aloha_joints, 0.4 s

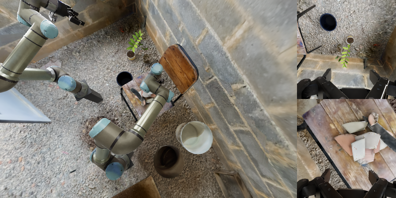R joints 113 -54 72 -109 -90 -30, 612 20 564, 0 1 -100, -80 60 1, 87. L joints 109 -114 106 -110 -100 17, 373 610 873, 49 0 -87, -2 100 -1, 87. Camera 387 -241 1620, 10 16 -98, 84 -54 -1
[1.905, -1.990, 1.842, -1.917, -1.740, 0.290, 0.99, 1.973, -0.944, 1.265, -1.910, -1.567, -0.521, 1.00]

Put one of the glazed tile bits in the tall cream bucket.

[1.905, -1.990, 1.842, -1.917, -1.740, 0.290, 1.00, 2.003, -0.916, 1.254, -1.926, -1.579, -0.518, 1.00]
